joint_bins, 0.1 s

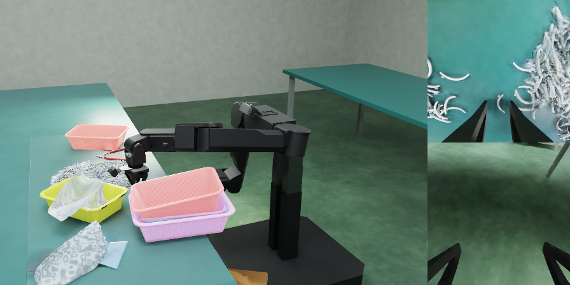R joints -7 9 -1 -87 -1 0 33, 618 -280 -254, 87 -10 -49, -3 -99 14, 99. L joints 100 -5 -109 50 119 53 -79, 714 68 12, 0 0 -100, 20 -98 0, 27. Torso joints 220. Base. Camera 1051 1650 779, -36 -87 -34, -92 38 0

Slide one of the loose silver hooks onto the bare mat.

128 128 128 128 128 128 128 253 128 128 128 128 128 128 129 68 128 128 128 128
